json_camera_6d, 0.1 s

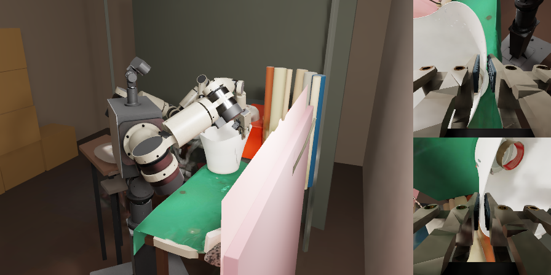R 171 -7 1617, 11 63 77, -64 -55 54, 6. L -24 -39 1768, 0 92 -40, -88 19 44, 10. Camera 766, 0 -94 -34
{"right": {"position": [0.171, -0.007, 1.617], "rotation": [-0.762, 0.548, -0.346, -0.639, -0.545, 0.543], "gripper": 0.006}, "left": {"position": [-0.024, -0.039, 1.768], "rotation": [-0.481, -0.349, -0.804, -0.876, 0.194, 0.441], "gripper": 0.010}}

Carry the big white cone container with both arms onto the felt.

{"right": {"position": [0.170, -0.015, 1.610], "rotation": [-0.762, 0.548, -0.346, -0.639, -0.545, 0.543], "gripper": 0.001}, "left": {"position": [-0.025, -0.047, 1.761], "rotation": [-0.480, -0.349, -0.805, -0.877, 0.193, 0.439], "gripper": 0.001}}
